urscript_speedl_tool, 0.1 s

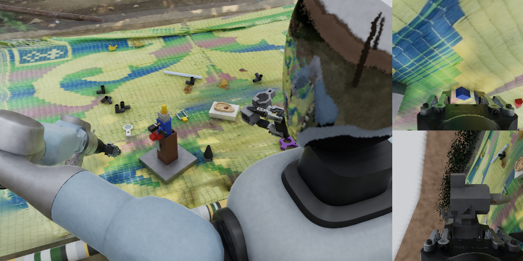R 156 656 817, -78 15 61, 27 96 11, 43. L -278 871 887, 21 76 61, -94 -1 34, 41. Camera 883, 0 66 75, 100 0 0

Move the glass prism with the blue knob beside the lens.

speedl(in_tool([0.000, 0.000, 0.000, 0.00, 0.00, 0.00]), a=5) # right
rq_move(255) # right
speedl(in_tool([-0.091, 0.009, -0.213, -0.05, -0.03, -0.36]), a=5) # left
rq_move(136) # left
